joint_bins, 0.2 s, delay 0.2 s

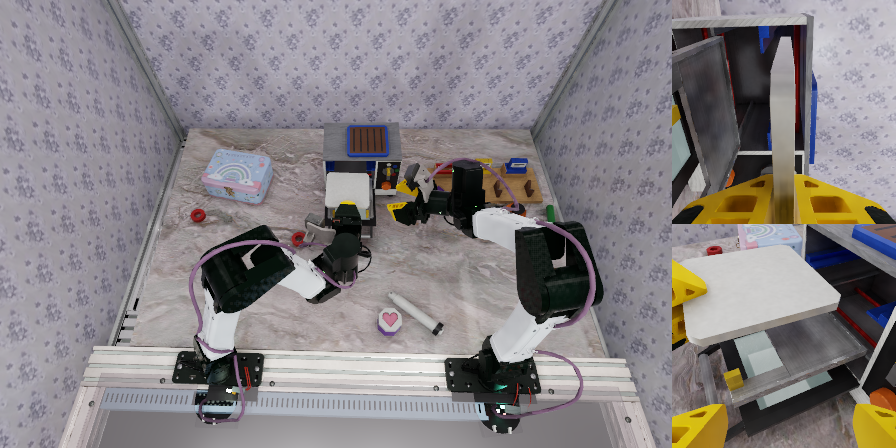R joints 11 97 51 13 -51 -26, 385 -101 141, 37 86 -34, 92 -40 -1, 59. L joints -56 113 44 68 -55 -90, 357 18 144, 100 -2 -2, 2 -2 100, 7. Camera -167 13 906, 53 4 -85, 3 -100 -2

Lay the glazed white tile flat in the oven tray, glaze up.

128 128 128 128 128 128 166 130 133 128 132 128 130 0
